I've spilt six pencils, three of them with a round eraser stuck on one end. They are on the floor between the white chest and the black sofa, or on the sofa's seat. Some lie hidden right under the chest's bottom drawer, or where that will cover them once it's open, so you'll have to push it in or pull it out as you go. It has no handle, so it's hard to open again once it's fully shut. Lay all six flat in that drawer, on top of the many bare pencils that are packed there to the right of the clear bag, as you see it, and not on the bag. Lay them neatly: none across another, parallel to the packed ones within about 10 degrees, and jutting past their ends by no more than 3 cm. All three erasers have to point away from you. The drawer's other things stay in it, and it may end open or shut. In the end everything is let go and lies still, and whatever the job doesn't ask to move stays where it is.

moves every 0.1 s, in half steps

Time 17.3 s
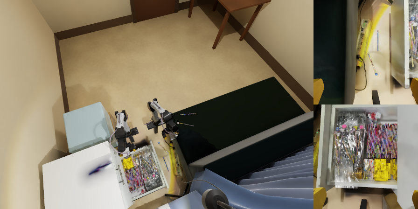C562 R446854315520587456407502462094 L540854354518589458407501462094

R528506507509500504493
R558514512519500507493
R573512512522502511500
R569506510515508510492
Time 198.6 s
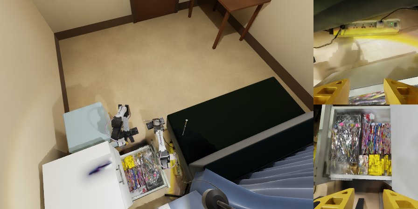C562 R437848331522582447408501462030 L536897316530594513515508402035

L563464574496460494500
L559462575498460495500
L559462579497460497506
L557466579495460496506
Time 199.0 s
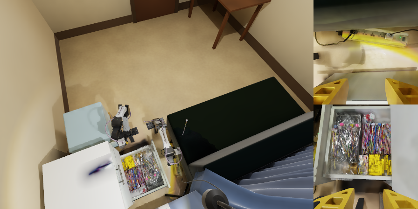C562 R437848331522582447408501462030 L546894326528594519534509406039

L556466582495460496500
L550466585495460496500
L547468588497462497500
L547470588497462497500
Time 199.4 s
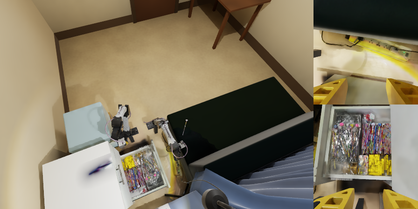C562 R437848331522582447408501462030 L555891337524594523551508414041

L530476566497472497500
L527476567497472497500
L528476576497470497500
L537474590497466497500
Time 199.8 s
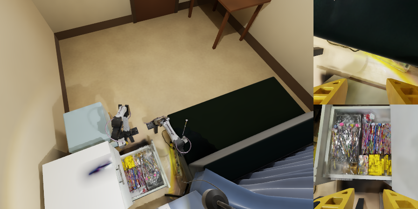C562 R437848331522582447408501462030 L562890346520595526563508422041

L529474574495472496500
L525476572495472496500
L524478576497472497500
L531478590497468497500
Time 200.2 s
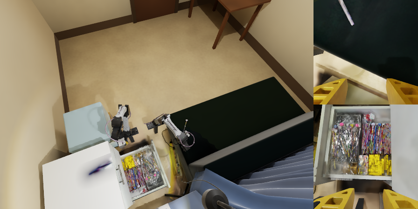C562 R437848331522582447408501462030 L568887357517595527573506432041

L521478573497474497500
L516478573497476497500
L517480578497474497500
L524480591497470497500
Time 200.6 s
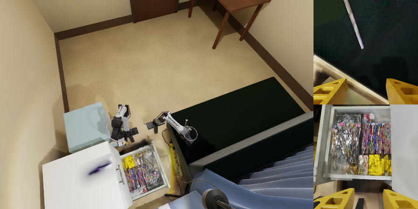C562 R437848331522582447408501462030 L573886368514595527582505443041

L516482573498476495500
L512484572498478495500
L515486577498478495500
L519486587498474495500
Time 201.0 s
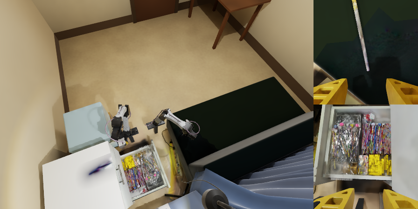C562 R437848331522582447408501462030 L577885377511595528588504453041

L514486572498480495500
L508498555498486495500
L504508545498490495500
L501512541499490497500
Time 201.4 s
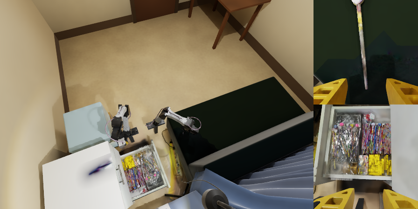C562 R437848331522582447408501462030 L581886387509596528593503463041

L498508538499492497500
L497504533499494497500
L495502528499494497500
L496500526500496496500
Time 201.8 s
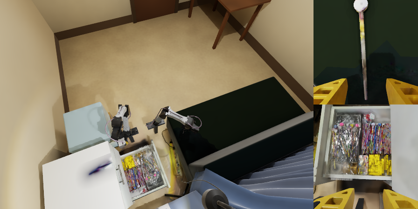C562 R437848331522582447408501462030 L582888390507596528594503466041

L496500526498496495500
L495500528500494496500
L494498526500494496500
L493496519
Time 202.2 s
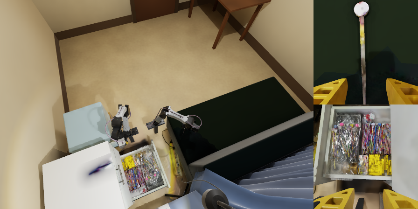C562 R437848331522582447408501462030 L583890393507596528595503468041

L492492516
L490490513
L492490514
L492490514
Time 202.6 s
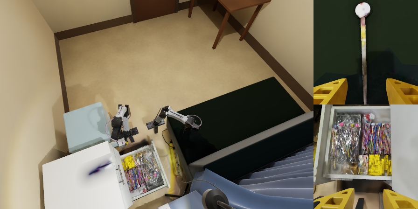C562 R437848331522582447408501462030 L582890393507596528595502469041

L494490510
L495496507
L499500504
hold
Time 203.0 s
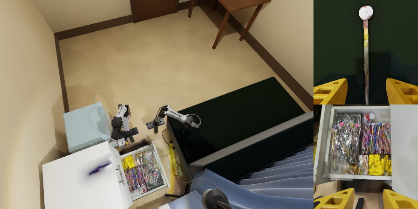C562 R437848331522582447408501462030 L582889394508596527595501469041

hold
hold
L499520497
L495538491500502500500
L488552491
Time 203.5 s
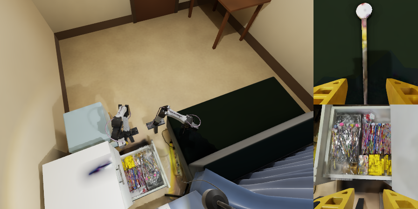C562 R437848331522582447408501462030 L582893394509596528595500469041

L485550488
L487530489
L490524487
L494524487
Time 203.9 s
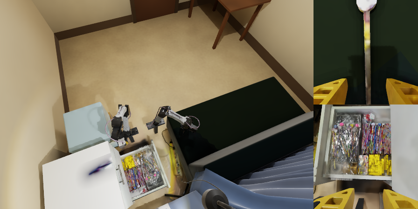C562 R437848331522582447408501462030 L581900394508596528595501468041

L494526489
L491522490
L494518489
L496516490
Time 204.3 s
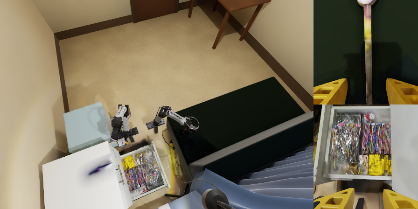C562 R437848331522582447408501462030 L581903394508596528595501468041

L496516490
L496518490
L494518489
L496512490
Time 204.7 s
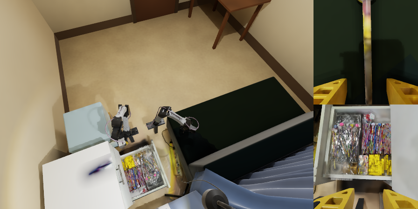C562 R437848331522582447408501462030 L581906394509596528595500468041

L496508490
L496504490
L496504490
L496504490
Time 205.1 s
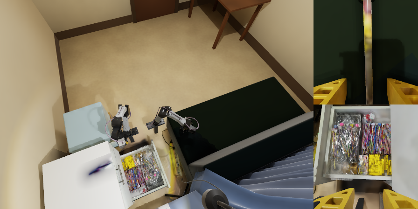C562 R437848331522582447408501462030 L580906394509596528595500468041

L497504492
L498504495
L499504497
L499504497
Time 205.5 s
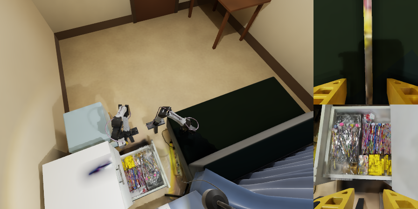C562 R437848331522582447408501462030 L580906393509596528595500469041

L498504499
L498504499
L498504499
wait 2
L500502500501502503460
L500502500501502503460
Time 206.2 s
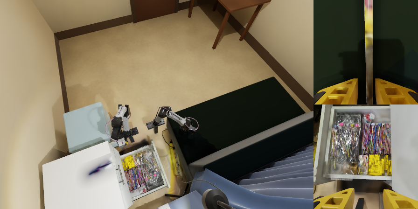C562 R437848331522582447408501462030 L580906393509596528595500469010

L501502498500502500485
hold
hold
hold
L494474489501504503497
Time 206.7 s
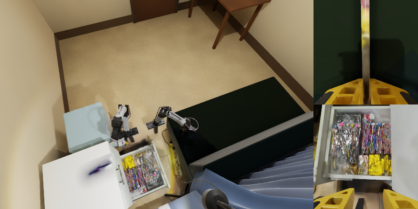C562 R437848331522582447408501462030 L580906393509596527595500468004

L489446478501508503497
L479424444502518501497
L477412416500524494497
L472428409500526494497
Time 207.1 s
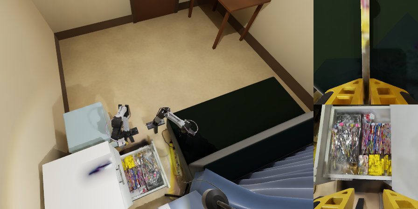C562 R437848331522582447408501462030 L574897383508595529589506456005

L475446417499522491497
L474460430500518494497
L486470454500510494496
L484472453500510494496
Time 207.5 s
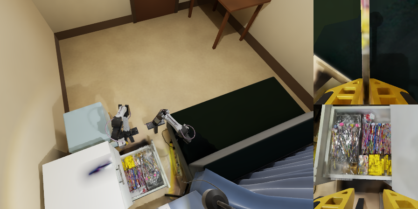C562 R437848331522582447408501462030 L568893371511595528583507444005

L476474445502514494496
L469472432502520494496
L481476450500514494496
L481480451498514493496
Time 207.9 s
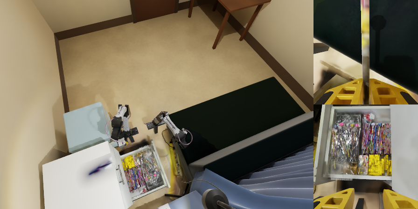C562 R437848331522582447408501462030 L562891361514595528575508435005

L473482448500516494496
L464482434500522494496
L476482452500516494496
L477484454498516493496
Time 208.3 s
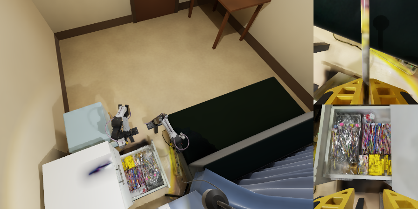C562 R437848331522582447408501462030 L555891352517595527566510426005

L472486450498518493496
L460488437500524494496
L472490452500518494496
L473490455498518493496
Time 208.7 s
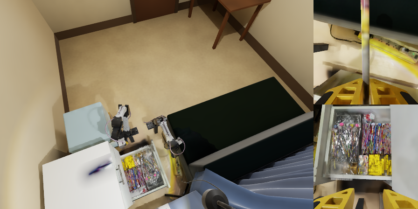C562 R437848331522582447408501462030 L547892343520594526556511418005

L470490451498520493496
L460492439498526493496
L471492454498520493496
L469494458500520496496
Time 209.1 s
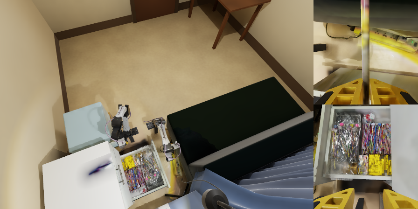C562 R437848331522582447408501462030 L540894335524594523545510411005

L467492453498524495496
L456494442498530495496
L446498440500534496496
L446500440500534496496
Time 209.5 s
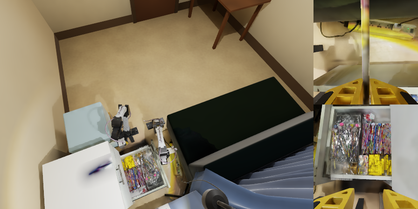C562 R437848331522582447408501462030 L532895327527594520533511406005

L449500443498534495496
L449500445498534495496
L447500444495536496496
L451500444495534496496
